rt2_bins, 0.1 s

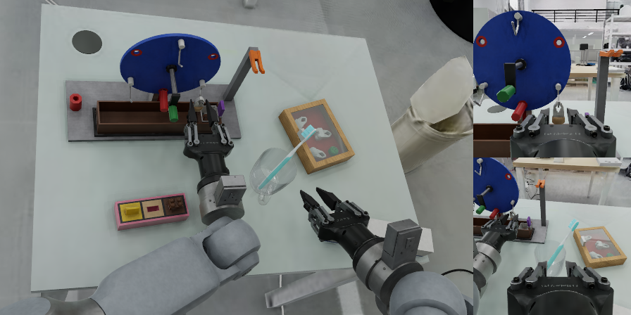R 430 -220 151, 79 11 -60, 14 -99 1, 31. L 641 -49 90, 99 4 -12, 4 -100 0, 30. Camera 161 195 880, 40 -33 -86, -13 -94 31

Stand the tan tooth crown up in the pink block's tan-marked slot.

0 128 128 128 128 128 128 177 128 128 128 128 128 127 246
